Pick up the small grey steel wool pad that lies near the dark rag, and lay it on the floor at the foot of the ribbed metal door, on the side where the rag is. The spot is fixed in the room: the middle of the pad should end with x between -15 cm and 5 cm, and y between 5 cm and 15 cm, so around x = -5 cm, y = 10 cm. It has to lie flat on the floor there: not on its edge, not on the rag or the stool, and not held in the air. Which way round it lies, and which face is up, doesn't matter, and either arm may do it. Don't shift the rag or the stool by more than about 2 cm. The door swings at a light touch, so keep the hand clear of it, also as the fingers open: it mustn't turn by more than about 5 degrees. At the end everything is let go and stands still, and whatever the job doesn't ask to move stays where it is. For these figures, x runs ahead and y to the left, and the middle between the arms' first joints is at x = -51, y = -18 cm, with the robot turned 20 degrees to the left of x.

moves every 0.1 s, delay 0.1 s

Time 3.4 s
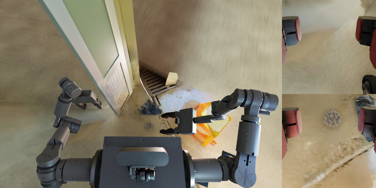C567 R545807312438578509515501599106e609652307 L400791346503600504600497499106e376728299

R498504494
R500502494
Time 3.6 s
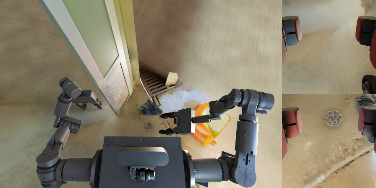C567 R544809312438578508514501599106e608654308 L400791346503600504600497499106e376728299

R500501495
R500501495
R500502494
R500501496
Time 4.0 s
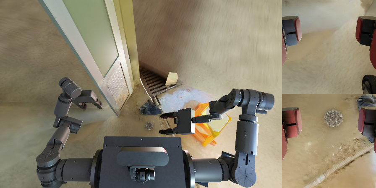C567 R544809312438578508514501599106e608654308 L400791346503600504600497499106e376728299

hold
hold
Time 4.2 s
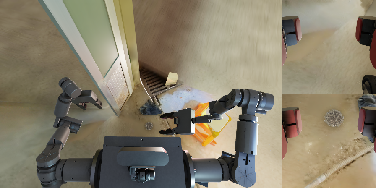C567 R544809312438578508514502599106e608654308 L400791346503600504600497499106e376728299

hold
R495506501500500498500
R491513503500501497500
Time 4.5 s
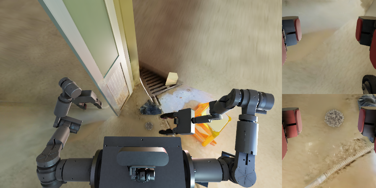C567 R544809312438578508514502599106e607654308 L400791346503600504600497499106e376728299

R484523505500502496500
R477531506500502494500
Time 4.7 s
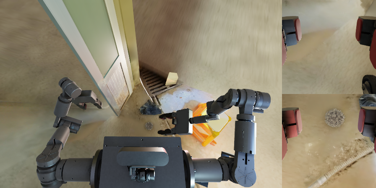C567 R541813312440580508515502599106e604656309 L400791346503600504600497499106e376728299

R472539507500502493500
R468544508500503493500
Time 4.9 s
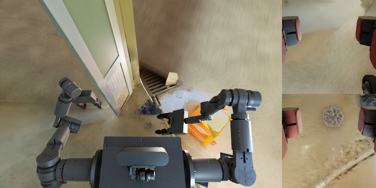C567 R536820314444582509517501599106e598660310 L400791346503600504600497499106e376728299

R471541508500503494500
R475538504500501496500
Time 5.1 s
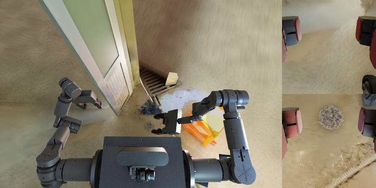C567 R529829316448585510519500598106e590666311 L400791346503600504600497499106e376728299

R483528502
R490519500499500499500
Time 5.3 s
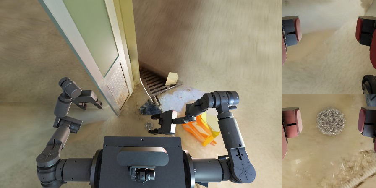C567 R524836317450586511520499598106e585672312 L400791346503600504600497499106e376728299

R495509501
R499503500
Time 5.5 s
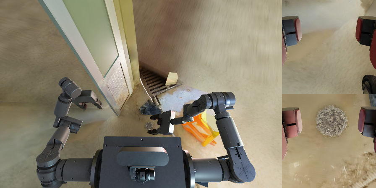C567 R523840318451587510520500598106e584675312 L400791346503600504600497499106e376728299

hold
hold
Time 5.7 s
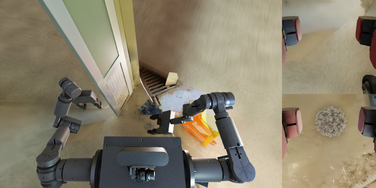C567 R523840318451587510520500598106e584675312 L400791346503600504600497499106e376728299

hold
R498509502
R494517503
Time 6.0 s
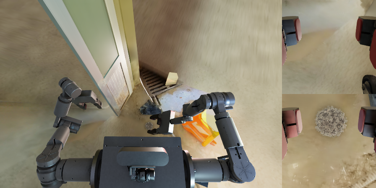C567 R522841318451587510520500598106e583676312 L400791346503600504600497499106e376728299

R493522501
R492524501
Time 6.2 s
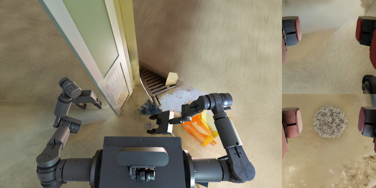C567 R521845319451587510520499598106e583680312 L400791346503600504600497499106e376728299

R494519500
R496513499e507514502
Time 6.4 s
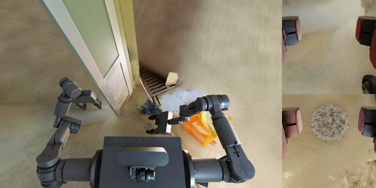C567 R519849319451587510520500598106e582685312 L400791346503600504600497499106e376728299

R497508500e510509503
R498505500
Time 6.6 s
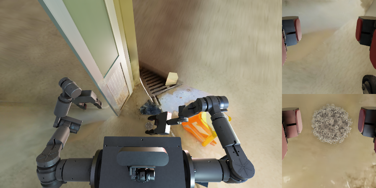C567 R518851319451586510520500598106e583687312 L400791346503600504600497499106e376728299

R499502499500500500492
R500501500500500500492
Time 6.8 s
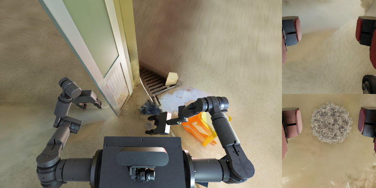C567 R518852319451587510520500598098e584689312 L400791346503600504600497499106e376728299

R500500500500500500484
R500500500500500500484
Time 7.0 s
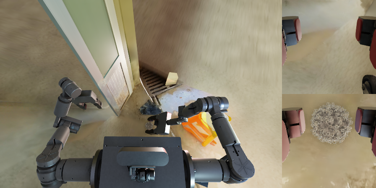C567 R518853319451587510520500598092e584689312 L400791346503600504600497499106e376728299

R500500500500500500484
R500500500500500500484
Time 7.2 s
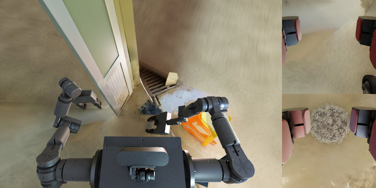C567 R518853319451587510520500598071e584689312 L400791346503600504600497499106e376728299

R500500500500500500484
R500500500500500500484
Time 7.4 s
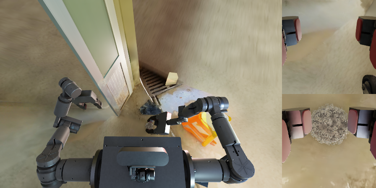C567 R518853319451587510520500598058e584689312 L400791346503600504600497499106e376728299

R500500500500500500484
R500500500500500500484
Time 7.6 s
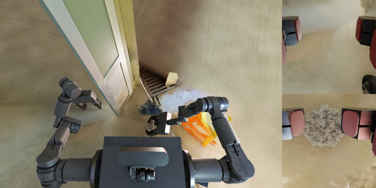C567 R518853319451587510520500598033e584689312 L400791346503600504600497499106e376728299

R500500500500500500488
R501500500500500500492
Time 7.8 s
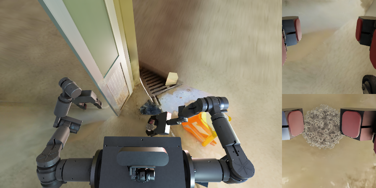C567 R518853319451587510520500598029e584689312 L400791346503600504600497499106e376728299

R500500500500500500492
R500494500500500500492
R500488500
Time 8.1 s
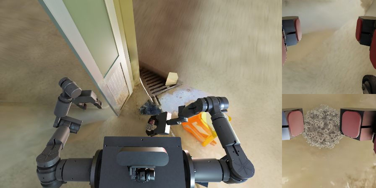C567 R518852319451587510520500598029e584688312 L400791346503600504600497499106e376728299

R497479504
R495472507
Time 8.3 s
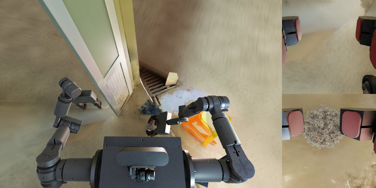C567 R518849319451587510520500598029e584685312 L400791346503600504600497499106e376728299

R494477507
R494483509e508486502
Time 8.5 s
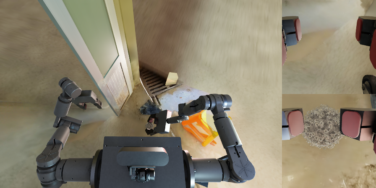C567 R516843321451586510520500598029e584680313 L400791346503600504600497499106e376728299

R497492505e509494502
R500498501
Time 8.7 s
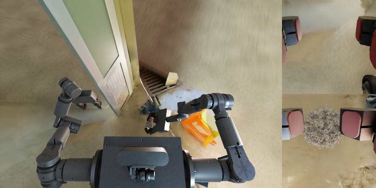C567 R515840322451586510520500598029e585677313 L400791346503600504600497499106e376728299

hold
hold
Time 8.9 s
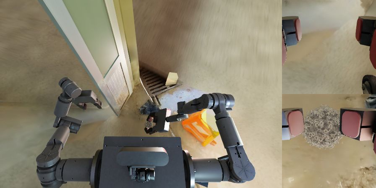C567 R515840322451586510520500598029e586677313 L400791346503600504600497499106e376728299

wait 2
R494498504500502501490
R488495507501503502490
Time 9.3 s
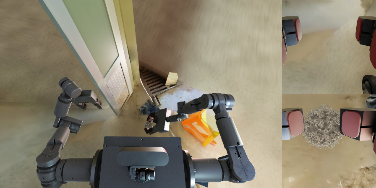C567 R515840322451586510520500598029e586677313 L400791346503600504600497499106e376728299

R479493514501505504490
R470491521501508505490
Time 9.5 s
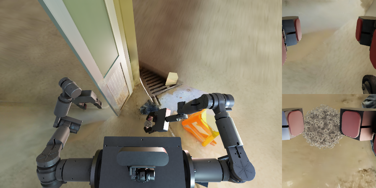C567 R512839324450585513523499597029e585677313 L400791346503600504600497499106e376728299

R465492528502510506490
R461494534502512506490
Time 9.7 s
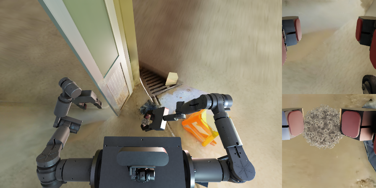C567 R505837329447583517529499596029e583678312 L400791346503600504600497499106e376728299

R460498536502512505490
R461501537502512505490e487520496
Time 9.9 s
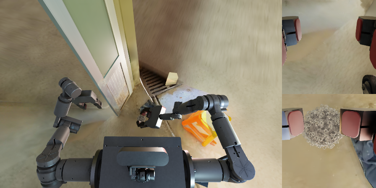C567 R497836337445580523538499593029e580681311 L400791346503600504600497499106e376728299

R464507536502511505490e488527495
R466512537501512504490
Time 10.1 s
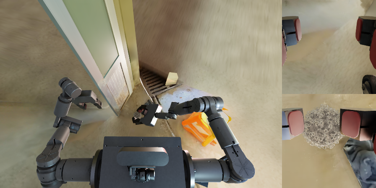C567 R488836346444578529545499589029e576686310 L400791346503600504600497499106e376728299

R471519533501511503490
R475525529501510503490
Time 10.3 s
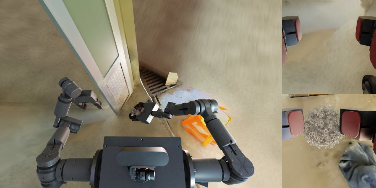C567 R482839354445576535553499585029e573693308 L400791346503600504600497499106e376728299

R482524519501507503490
R489521513501505502490
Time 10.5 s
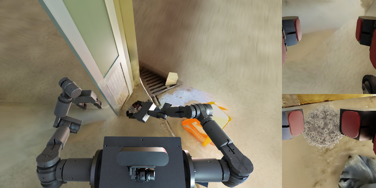C567 R477844360446574540558499581030e570701306 L400791346503600504600497499106e376728299

R494516508500503501490
R496513502500502500490e506521496
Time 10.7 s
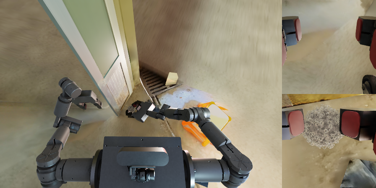C567 R475848362446573542561500579030e569708304 L400791346503600504600497499106e376728299

R499509502
R500506502
